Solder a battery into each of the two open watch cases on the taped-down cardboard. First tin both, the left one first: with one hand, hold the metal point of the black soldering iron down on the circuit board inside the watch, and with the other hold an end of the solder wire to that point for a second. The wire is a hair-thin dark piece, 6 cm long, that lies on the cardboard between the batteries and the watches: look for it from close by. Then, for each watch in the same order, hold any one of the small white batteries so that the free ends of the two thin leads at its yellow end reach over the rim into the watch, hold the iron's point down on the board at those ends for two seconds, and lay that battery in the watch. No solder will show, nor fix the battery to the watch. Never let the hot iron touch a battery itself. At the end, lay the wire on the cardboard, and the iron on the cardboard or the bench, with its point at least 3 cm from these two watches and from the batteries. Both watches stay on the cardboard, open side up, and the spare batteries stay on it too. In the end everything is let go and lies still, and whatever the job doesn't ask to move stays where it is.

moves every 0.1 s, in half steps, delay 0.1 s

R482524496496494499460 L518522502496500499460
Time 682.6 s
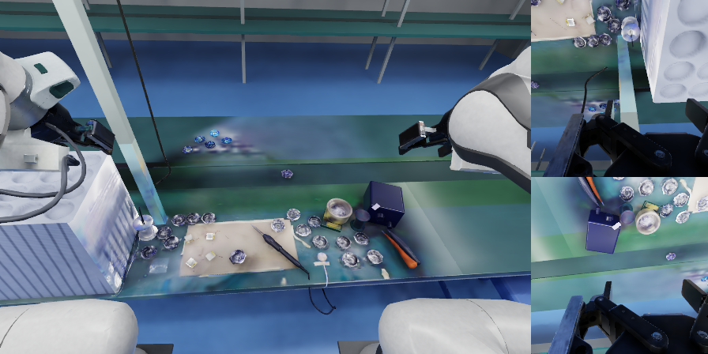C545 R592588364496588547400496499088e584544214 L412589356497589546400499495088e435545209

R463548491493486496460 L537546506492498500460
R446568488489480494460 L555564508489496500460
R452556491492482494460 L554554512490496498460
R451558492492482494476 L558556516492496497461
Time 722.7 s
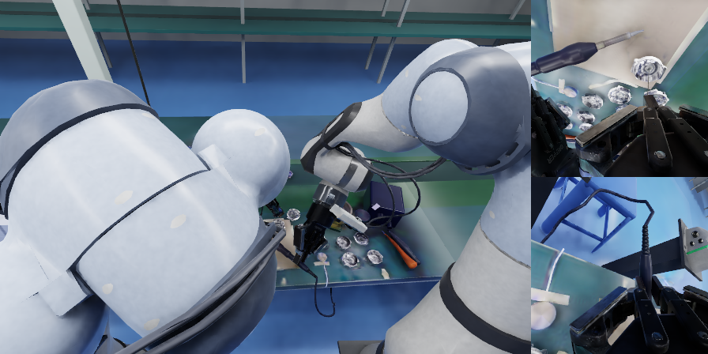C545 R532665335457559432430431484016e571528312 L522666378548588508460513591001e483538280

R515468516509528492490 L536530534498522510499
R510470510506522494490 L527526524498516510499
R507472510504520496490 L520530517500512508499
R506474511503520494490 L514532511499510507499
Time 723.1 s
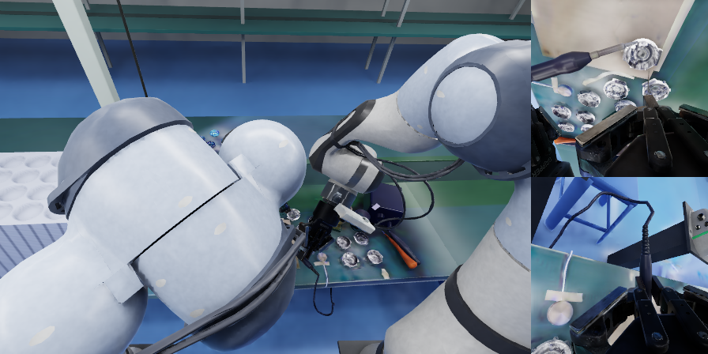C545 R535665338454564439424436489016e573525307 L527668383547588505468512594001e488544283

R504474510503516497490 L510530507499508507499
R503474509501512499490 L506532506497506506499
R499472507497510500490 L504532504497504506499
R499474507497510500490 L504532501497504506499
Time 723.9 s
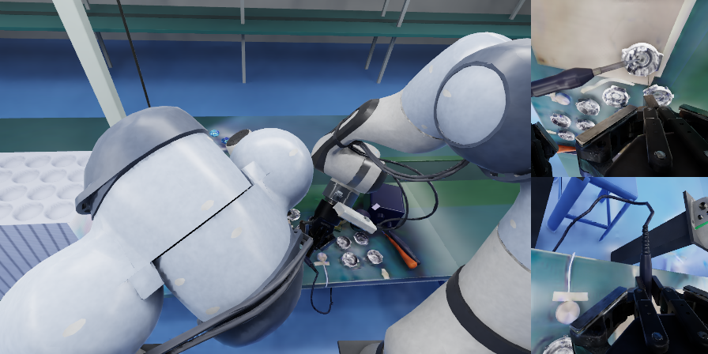C545 R535665339454566441420440495016e573525306 L528672382545589503471512595001e490546285

R496478513490504501490 L507514507
R496480510491502503490 L507514507
R499482507493502501490 L504514507
R500482506493502501490 L501512507
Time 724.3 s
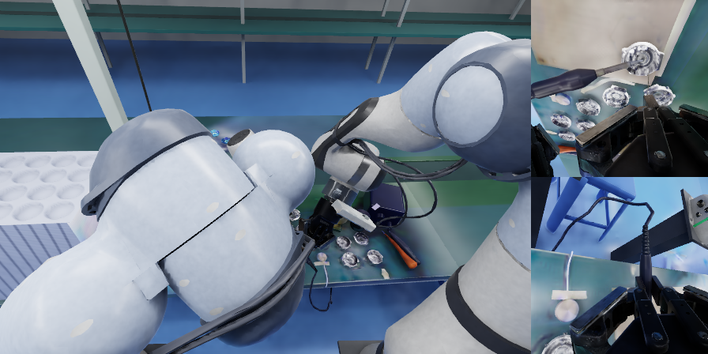C545 R535664340453566441420440497016e573525307 L529673383545589502472512595001e491547285

R500480506494502503490 L501508504
R499480504494502503490
R500484506 L503496500
R501488504 L503492500
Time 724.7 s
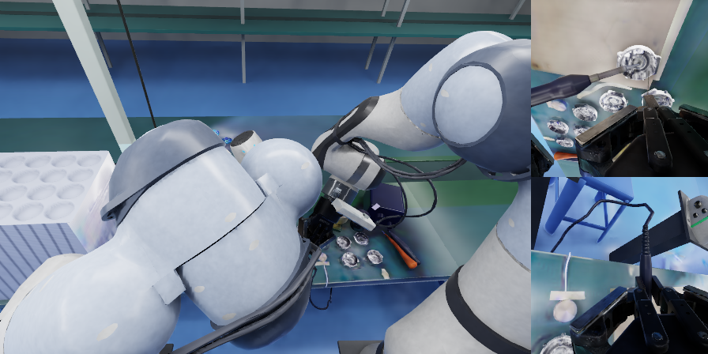C545 R534663340453565440420440498016e573525307 L529675383543590501473511596001e493550285

R503494503 L501492499
L500492497
L501494496
L501494496
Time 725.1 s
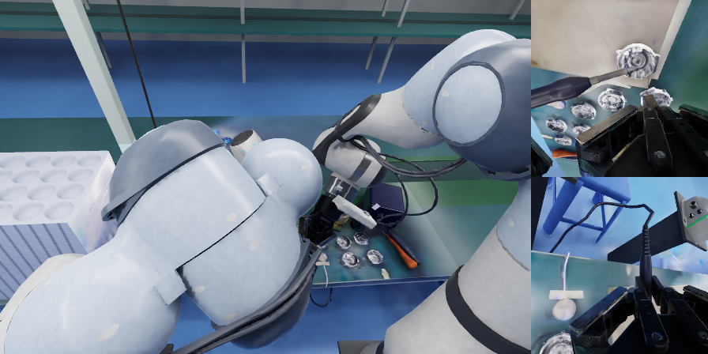C545 R535662341452564440421439499016e573525307 L529674384544590502472512595001e493550285

L503496494
L503496494
L501496493
L500496494
L500496494
L499496496
L499496496
L499498496
L497498497
L496500496
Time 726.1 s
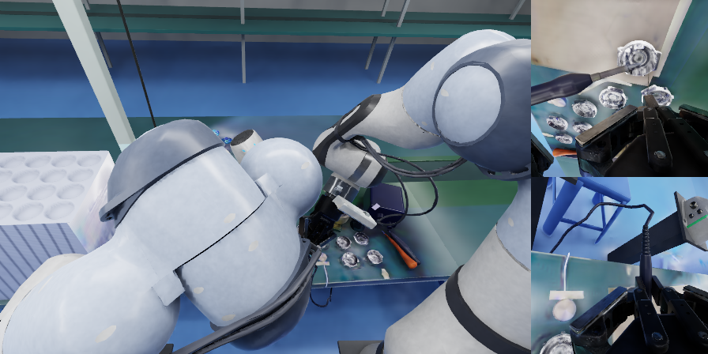C545 R535662341452564440421439499016e573525307 L529674384544590502472512595001e493550285

L497500497
L497502497
hold
hold
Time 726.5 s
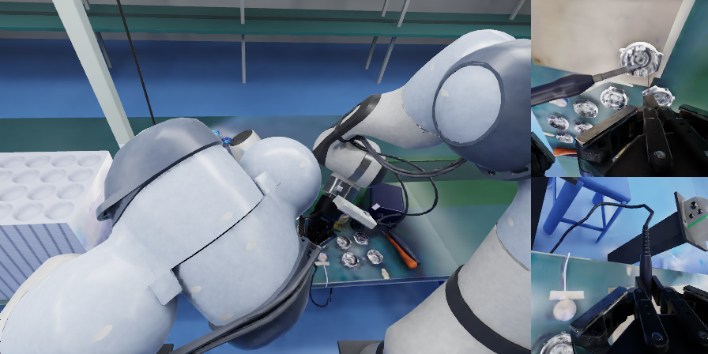C545 R535662341452564440421439499016e573525307 L529674383544590501472513595001e493549285

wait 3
R500502500 L500502500
R500506500 L500504497
R500508500 L500504494
R500510500 L500506494
R500512500 L500506492
R499512501 L501506493
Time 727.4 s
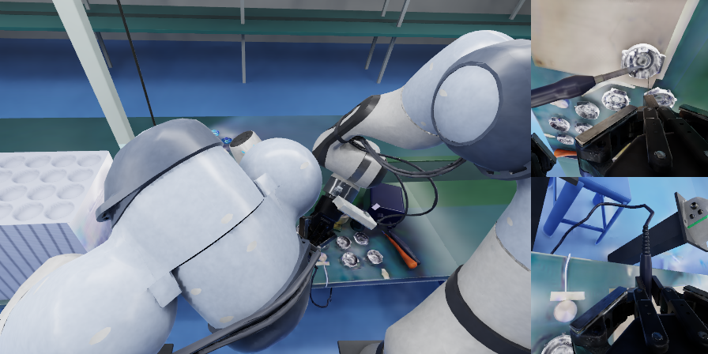C545 R535663341452563439421439499016e573525307 L529674382544590501472512595001e493549284

R497514503 L500508494
R497514503 L499508496
R496512504 L496510496
R496512504 L496510496
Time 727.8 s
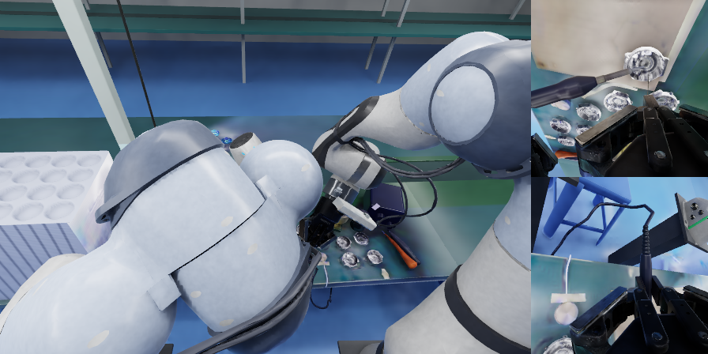C545 R535663340452563439420439500016e573526308 L529675381544590501471513595001e493549284

R496512504 L497508497
R496512504 L501508499
R496512504 L503506500
R496510504 L503506500
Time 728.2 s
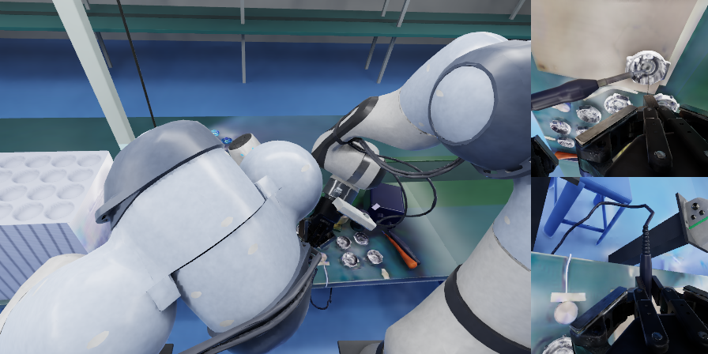C545 R535664340453563439421439499016e573526308 L528676381544590501471513595001e493549283

R497506503 L501504501
R499504504
R499504504
R497502503
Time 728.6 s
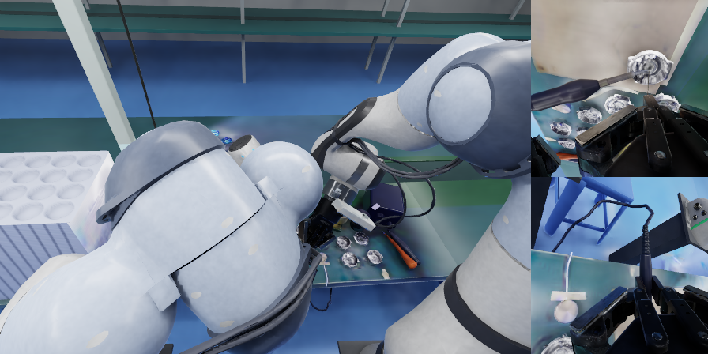C545 R535664340453564439421439498016e573526309 L528676381544590502472512595001e493549283

R497502503
hold
hold
hold
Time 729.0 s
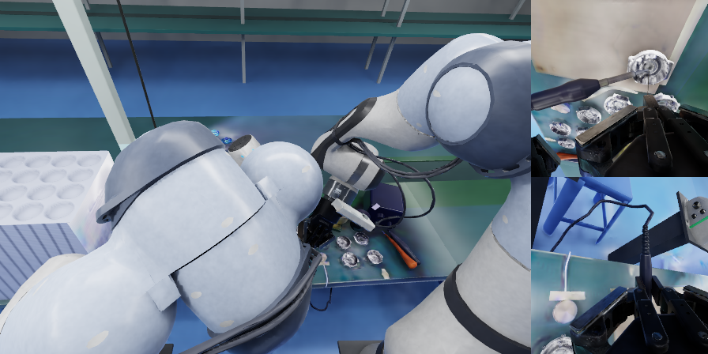C545 R534664340452564439421439498016e573526309 L528676381544590502472512595001e493549283

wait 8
R504494496503500500490 L500486503
R506488492508498503490 L500472508
R509482486511498506490 L493462510
R509474480514496509490 L486452508499500504499
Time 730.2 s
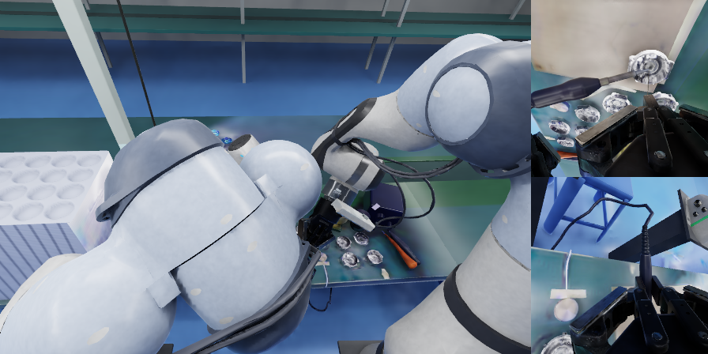C545 R535665341452565441421439498016e573526309 L528675382545590502472512595001e493549284

R507466476511496509490 L460460491497494514499
R504462473511496509490 L437472473496490524499
R500460475510496510490 L438484463496488524499
R496462470506490511490 L428494450496486527499
